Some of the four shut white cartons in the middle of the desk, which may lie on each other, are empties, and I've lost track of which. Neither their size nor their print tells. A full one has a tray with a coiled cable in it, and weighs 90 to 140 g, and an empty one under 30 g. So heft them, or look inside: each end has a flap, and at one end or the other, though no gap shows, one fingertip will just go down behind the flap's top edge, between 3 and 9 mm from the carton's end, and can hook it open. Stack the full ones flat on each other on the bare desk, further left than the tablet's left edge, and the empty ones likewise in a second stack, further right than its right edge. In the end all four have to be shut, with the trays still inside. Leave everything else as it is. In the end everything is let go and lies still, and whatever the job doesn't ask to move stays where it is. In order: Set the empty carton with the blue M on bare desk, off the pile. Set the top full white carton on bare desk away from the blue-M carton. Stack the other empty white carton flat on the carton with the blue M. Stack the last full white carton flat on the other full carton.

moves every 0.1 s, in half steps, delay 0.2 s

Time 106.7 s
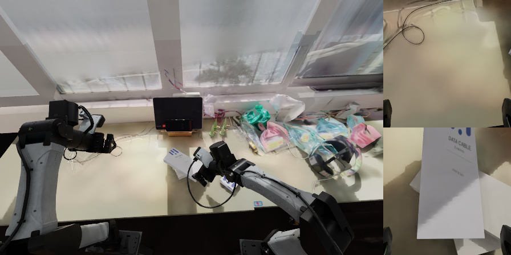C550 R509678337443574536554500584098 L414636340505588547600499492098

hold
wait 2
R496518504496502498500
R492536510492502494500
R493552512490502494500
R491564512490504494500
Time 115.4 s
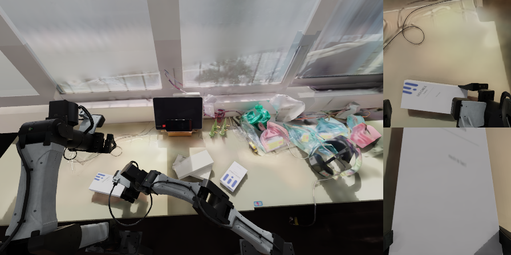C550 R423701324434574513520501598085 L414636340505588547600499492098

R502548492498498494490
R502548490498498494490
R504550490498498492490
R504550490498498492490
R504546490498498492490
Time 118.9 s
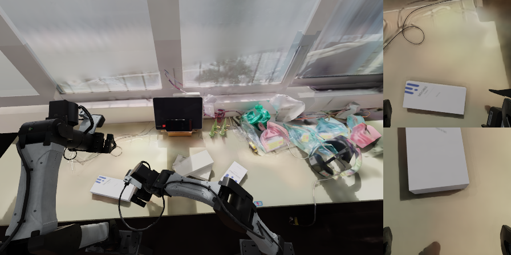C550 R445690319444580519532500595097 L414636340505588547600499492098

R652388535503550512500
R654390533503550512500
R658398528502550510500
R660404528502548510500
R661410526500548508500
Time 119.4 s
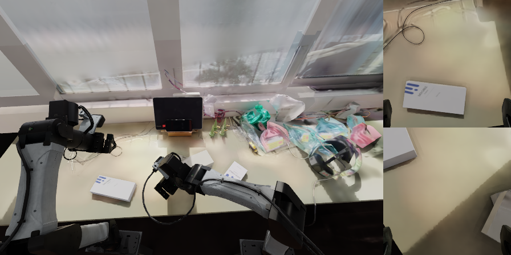C550 R476672323450579535557500582097 L414636340505588547600499492098

R663412524500546508500
R663416520500546508500
R665420518500544506500
R667424516500542504500
R667428514500540504500
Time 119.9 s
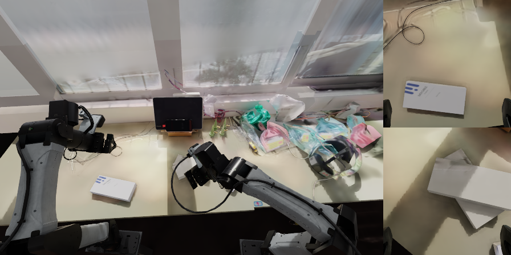C550 R509658327462580547578501562098 L414636340505588547600499492098

R663426510500538502500
R656422506502534502500
R642422503502530504500
R634430498502526502500
R622436496502522502500
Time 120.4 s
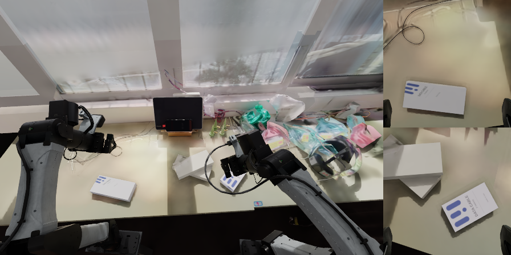C550 R545649330482584551594500534098 L414636340505588547600499492098

R616438496504520502500
R614438497506520502500 L514508497498506500500
R614444499504522500500 L528518495496512500500
R606452499502522500500 L560540491492526500500
R598456499500520500500 L588554488490540500500
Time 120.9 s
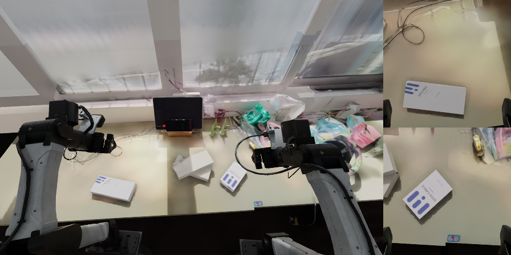C550 R573640330495586550599499511098 L415636340505589546600499492098

R570464493500514502500 L609564485488550501500
R547470488500510502500 L617572486490556500500
R519476485500504504500 L622578492492560500500
R505478488 L624580492492562500500
R498480492 L626584496492562500500
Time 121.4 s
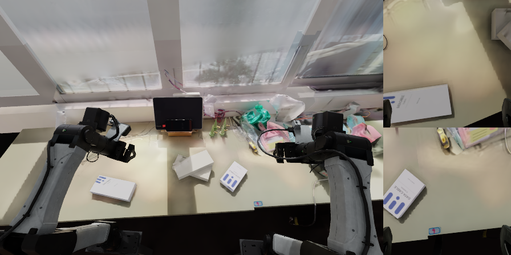C550 R591637330502589545600499497098 L434649339516592536593498463098

R498480492 L626592498490562502500
R498480492 L624594500490562502500
R500480492 L624592500490562502500
R500480492 L616592498492558500500
R500480492 L610592497492554500500
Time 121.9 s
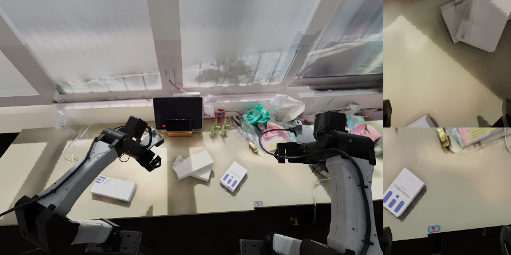C550 R591637329502589545600500497098 L459665342527593525571498429098

R498482494 L586584494494542500500
R498486496 L570576495496534500500
R498488496 L548554498500522498500
R500490496 L536540500500516496500
R500494496 L524524497500510496500
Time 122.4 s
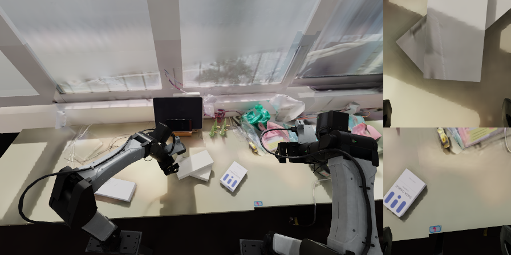C550 R591635329501589546600501497098 L478681345533593517549499413098

L518516495500508496500
L514514491498508496500
L511514487496508498500
L509514486496506498500
L509514486496506498500
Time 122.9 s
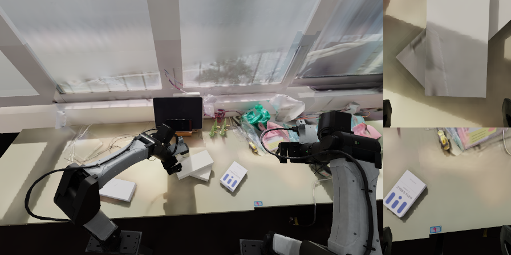C550 R591634328501588547600501496098 L481683347535592519546501411098

L509514486494506498500
L509512486496506498500
L507510488496504500500
L506510492
L504506496
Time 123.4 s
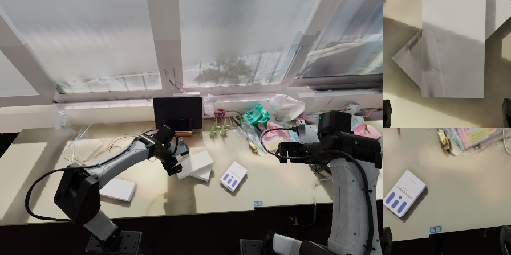C550 R591634328501588547600501496098 L481684346536592518545500411098

hold
hold
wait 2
L496516492496502502500
L493532484492502504500
L495546484492502504500
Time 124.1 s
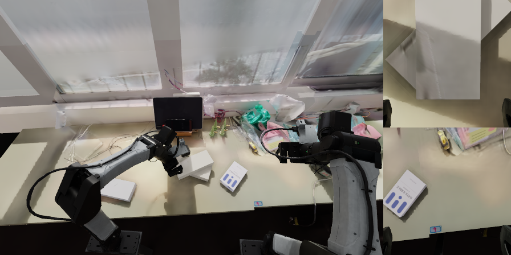C550 R591634328501588547600501496098 L482685345536592516544499410098

L497550488494502502500
L500546494
L500542498
L506522510506502498500
L511504517510502494500
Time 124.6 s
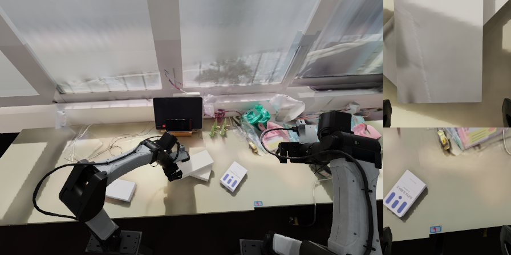C550 R591634328501588547600501496098 L481694343534593512543496410098

L509494516508502496500
L504494508
L502496504
L502496504
L502496504
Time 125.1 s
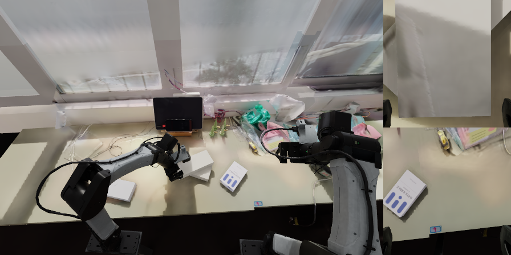C550 R591634328501588547600501496098 L482696345536592515542498409098

L502496504
L500496504
L502496504
L502496504
L502496504
L502496504
L502496504
L502496504
L500496504
L500496504
L500502500
L498506498500500500500
L498512498
L496518494
L494524492
L491528488494498504500
L491528488494498504500
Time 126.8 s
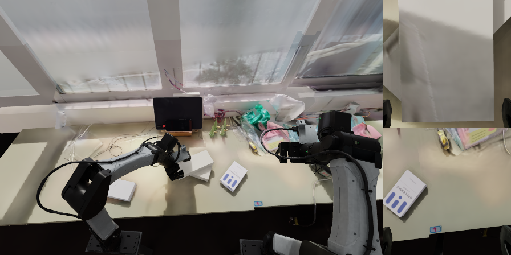C550 R591634328501588547600501496098 L483696346537591517542499409098

L494522490496498502500
L494516492498498502495
L491516488496498502495
L489518486496500502495
L489518486496500502495
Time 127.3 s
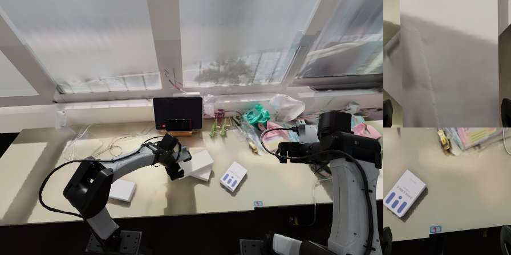C550 R591634328501588547600501496098 L484697347538591517542500409095

L489518486496498502495
L489516486496498504495
L491512488496498502495
L494506494
L496504496
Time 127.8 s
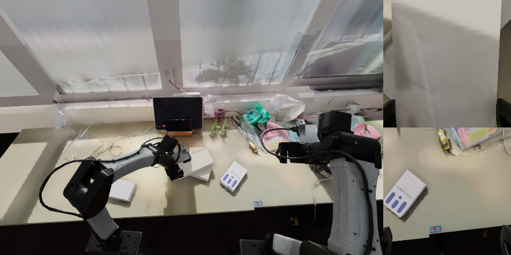C550 R591634328501588547600501496098 L483698346537591516542499409087

L496502496
L496502496
L498496500
L500490502502500500500
L502480506
L502470508504500498500
L504462510
L507454512506500498500
L507456512506500498500
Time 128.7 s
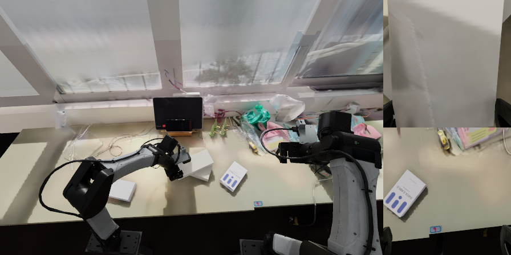C550 R591634328501588547600501496098 L483699345537592515542498409085

L507458514506500496500
L511456517510500496500
L513456519510500494500
L515456523512500493500
L515456523512500493500
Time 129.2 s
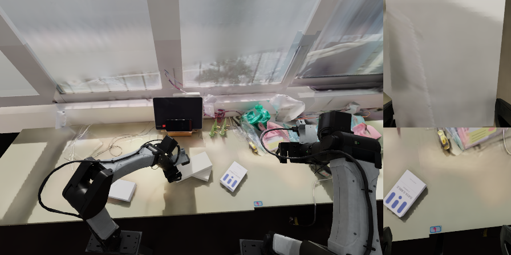C550 R591634328501588547600501496098 L481699342534594511542495409085

L515456523512500493500
L515456525512500493500
L513462521512500493500
L509474514508500496500
L504490506
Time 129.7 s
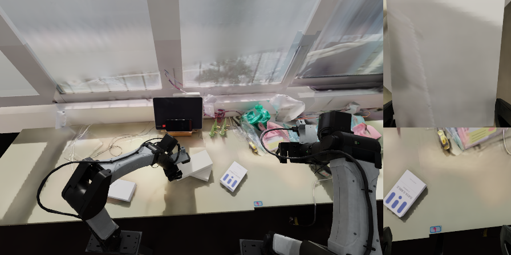C550 R591634328501588547600501496098 L482697343534593512542497409085

hold
hold
hold
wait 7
L492512492496502500514
L483520487496504502514
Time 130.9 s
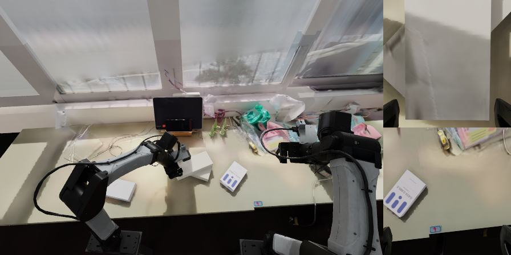C550 R591634328501588547600501496098 L483693345536592516542499409084

L487518489496504500507
L492516490498504500500
L492516490
L489518488
L489518486
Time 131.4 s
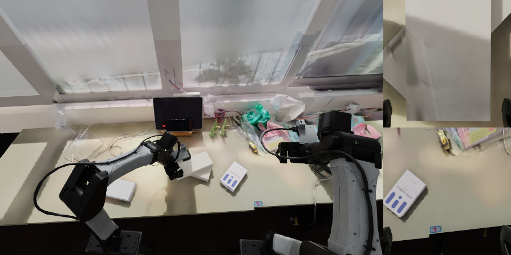C550 R591634328501588547600501496098 L483693346537591517541500409097

L489518486
L487518487
L487518487
L489514488
L494508494
L496502498
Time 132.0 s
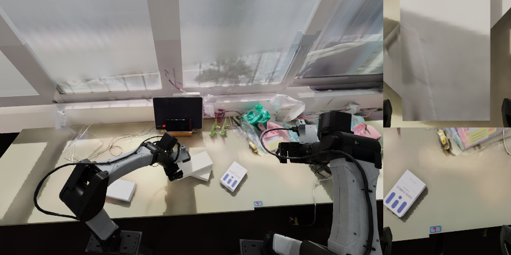C550 R591634328501588547600501496098 L482695345536592515540499408097

hold
hold
hold
hold
L498502498
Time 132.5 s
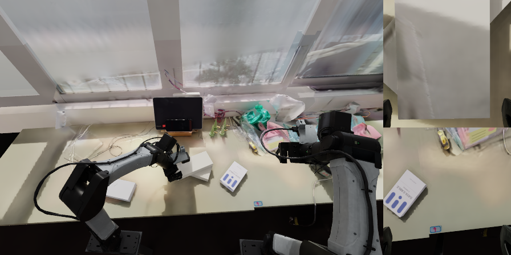C550 R591634328501588547600501496098 L482696344537592514540498408097

L498508496498500500500
L498510496
L500510498
L498514498
L498518498
L498520498
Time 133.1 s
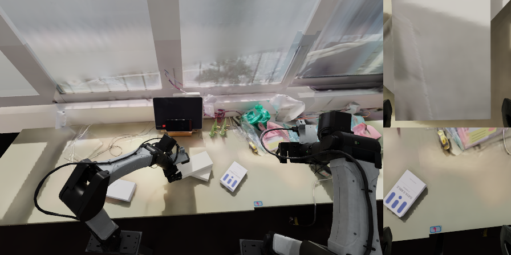C550 R591634328501588547600501496098 L481697344537592514540498408097

L498522498
L500518500
L502514502498500502500
L502512502498500502495
L502514502498500502495
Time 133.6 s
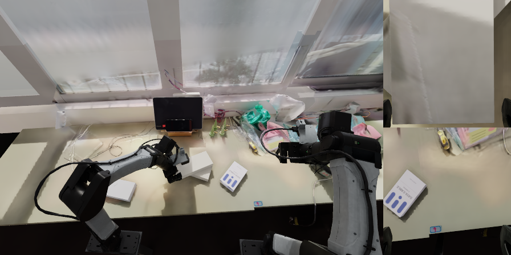C550 R591634328501588547600501496098 L481698344538591515540499408097

L500514500498500502495
L500514500498500502495
L500516498496500504495
L498514498496500504495
L500514498496500504495
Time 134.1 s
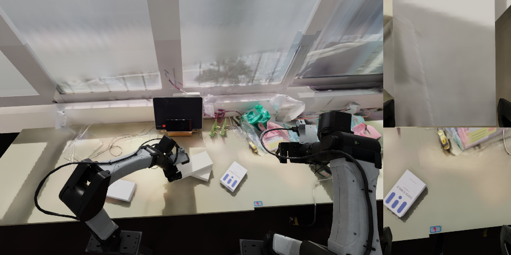C550 R591634328501588547600501496098 L482698344538591516540499408089

L500508498
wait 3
L502498504500500500500
L504490506502500500500
L504482508
L506472510506500498500
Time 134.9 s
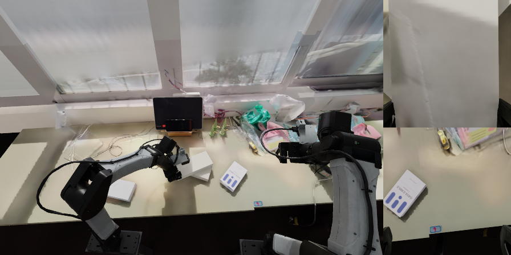C550 R591634328501588547600501496098 L482699344537592515540498408085

L509464512506500496500
L509458512506500496500
L506460510506500498500
L506466508506500498500
L506468510508500496500
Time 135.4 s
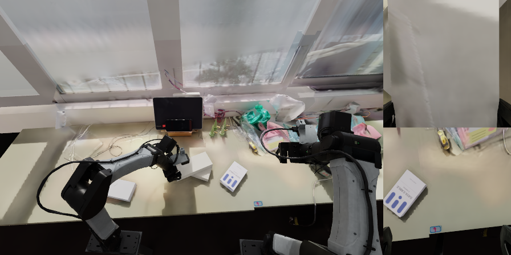C550 R591634328501588547600501496098 L481699343535593512540497408085

L509468512508500494500
L509468512508500494500
L509468512508500494500
L509468512508500494500
L509468512508500494500
L509470512508500494500
L508472510508500494500
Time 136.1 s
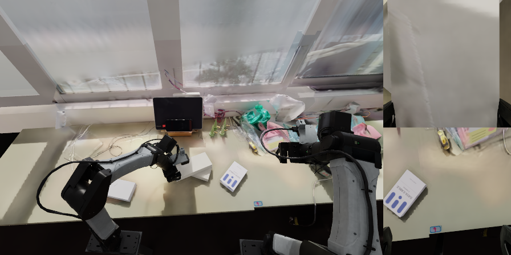C550 R591634328501588547600501496098 L481698343535593511540496408085

L506478506506500496500
L504488504
L502496502
hold
hold
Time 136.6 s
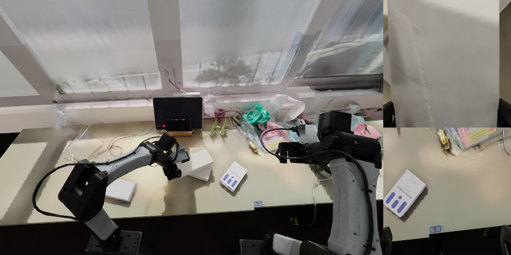C550 R591634328501588547600501496098 L481695344537592514540498408085

L502460500
L502418500
L504382506
L508370510508500496500
L506510508506500496500
L504652506
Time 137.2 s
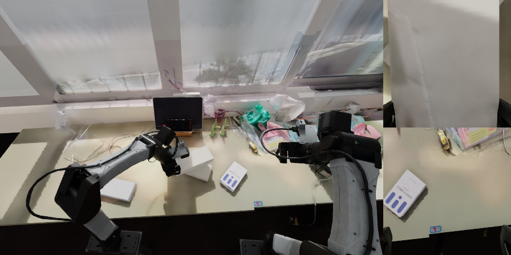C550 R591634328501588547600501496098 L481681343536593513540497408085

L489622481488500509500
L474526457475500517500
L489456483490500506500
L509452514506500496500
L504484506
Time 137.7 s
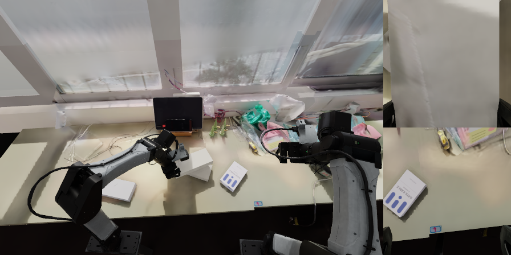C550 R591634328501588547600501496098 L481687343536593512540497408085

L498506496
L498510494
L498508496
L500508496
L500508496
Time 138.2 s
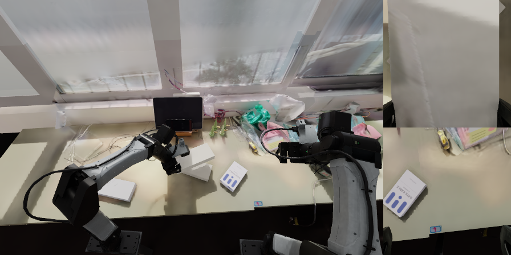C550 R591634328501588547600501496098 L482682345538591515540499408085

L500508498
L500508498
L500508498
L500508498
L500508498
L498506500500498502495
L496502504500494502495
L504508498496484506495
L512512491494476508507
L551514482496468508500
L583508476500464506500
L623504476504458502500
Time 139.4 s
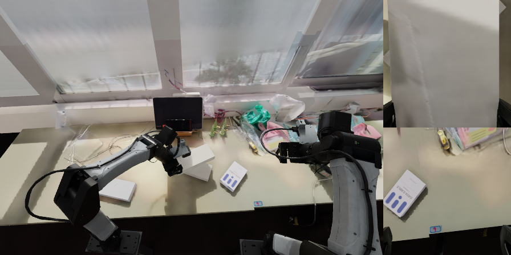C550 R591634328501588547600501496098 L484683343535593515544498410085

L643498481508454498500
L655502483510450494500
L659506480510448492500
L657512480508450490500
L653514481508454490500
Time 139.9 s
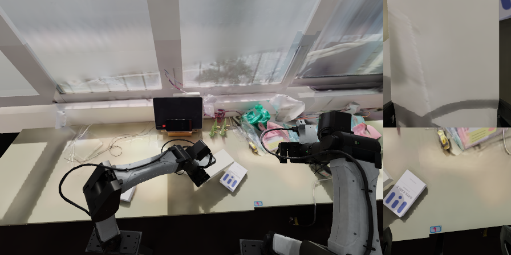C550 R591634328501588547600501496098 L513687333531593519557498418085

L615528480504462498500
L581540480502468504500
L534546490500476508500
L508546500502482510500
L498528510504486506500
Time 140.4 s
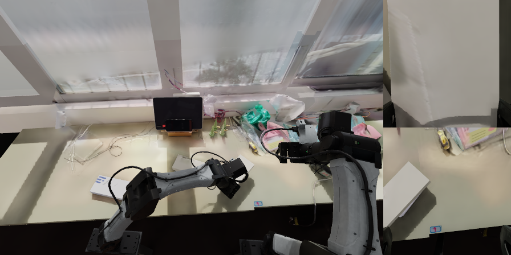C550 R591634328501588547600501496098 L540694323527593523570497429085

L503516516508490500500
L507508518508490498500
L505508516508492498500
L499510514506494502500
L497510512506494504500
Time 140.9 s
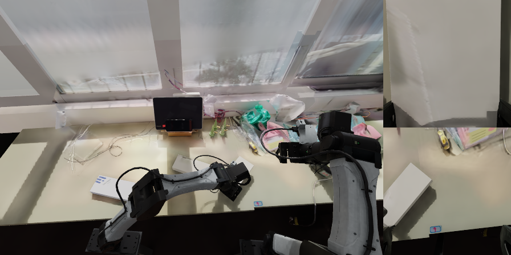C550 R591634328501588547600501496098 L541698323526594524573497432085

L494510510506494504500
L496510510506494504500
L495508512506494504500
L496508510504496504500
L498504506
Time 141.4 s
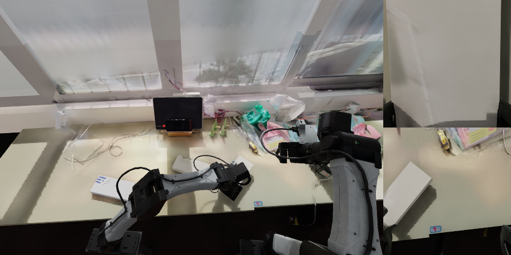C550 R591634328501588547600501496098 L541699324526593525574498433085

hold
hold
hold
hold
hold
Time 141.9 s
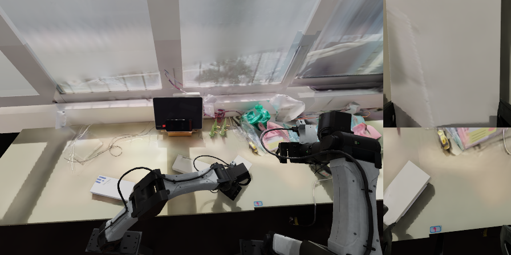C550 R591634328501588547600501496098 L541700325524593527575500434085

hold
hold
hold
L500498500500500498514
L500498500500500498514
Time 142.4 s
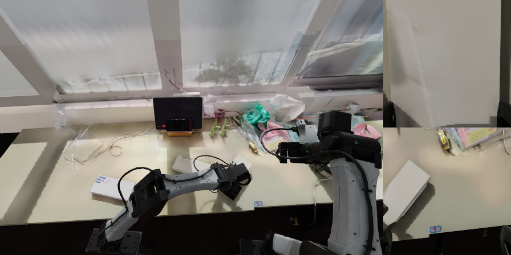C550 R591634328501588547600501496098 L541700325524593527575500434085

L500498500500500498508
hold
hold
hold
L502490498
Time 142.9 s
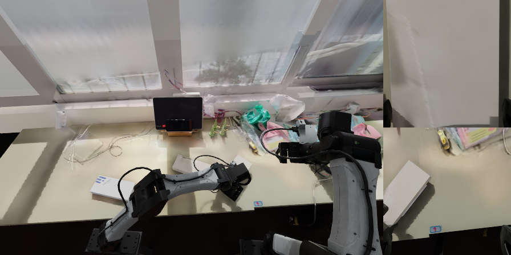C550 R591634328501588547600501496098 L541700325524593527575500434097

L506480500502500496500
L516452497502506492500
L524426497503510488500
L502412500500526492500
L476410499496542498500
